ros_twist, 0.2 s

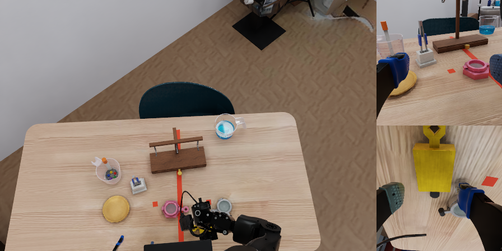R 178 -97 49, 2 -20 -98, 99 14 -1, 63. L 123 151 120, 97 -24 10, -23 -97 -7, 95. Camera -29 -26 1299, 44 -2 -90, -6 -100 -1

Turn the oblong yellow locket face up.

right_twist: {linear: {x: 0.000, y: 0.000, z: 0.000}, angular: {x: 0.01, y: 0.01, z: 0.02}}
right_gripper: {position: 0.062}
left_twist: {linear: {x: 0.000, y: 0.000, z: 0.000}, angular: {x: 0.00, y: 0.00, z: 0.00}}
left_gripper: {position: 0.095}
